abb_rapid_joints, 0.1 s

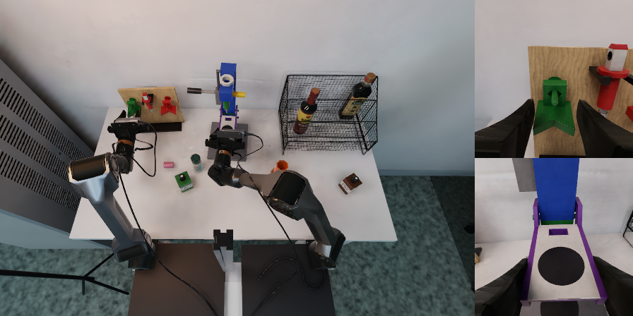R joints 57 124 -78 87 -58 -53, 420 23 148, 94 -8 -35, -8 -100 0, 65. L joints 17 116 -45 16 -66 -10, 487 390 170, 100 6 -3, 6 -100 -1, 43. Camera -110 0 965, 46 -2 -89, 0 -100 2
T_ROB_R: MoveAbsJ [56.9,124.2,-77.9,87.0,-57.6,-53.1], vmax, fine, tool0;
T_ROB_R: g_MoveTo 65.0;
T_ROB_L: MoveAbsJ [17.2,115.6,-44.6,16.5,-66.2,-9.8], vmax, fine, tool0;
T_ROB_L: g_MoveTo 42.6;

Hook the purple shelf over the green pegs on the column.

T_ROB_R: MoveAbsJ [56.2,124.8,-78.8,86.5,-57.0,-53.8], vmax, fine, tool0;
T_ROB_R: g_MoveTo 51.3;
T_ROB_L: g_MoveTo 41.8;
